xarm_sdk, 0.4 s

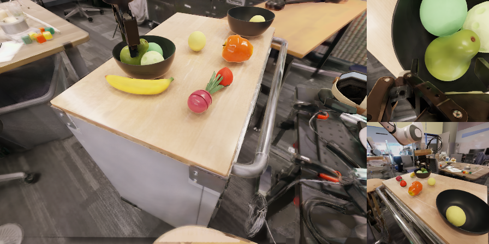R 711 89 68, 7 -6 -100, -75 65 -10, 75. Camera 389 460 294, 27 -60 -75, -92 -40 -1
arm.set_servo_cartesian([710.8, 89.3, 67.8, -174.5, 0.0, -131.1])
arm.set_gripper_position(726)

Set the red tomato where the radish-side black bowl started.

arm.set_servo_cartesian([686.4, 88.6, 107.1, -174.8, 0.1, -131.1])
arm.set_gripper_position(724)
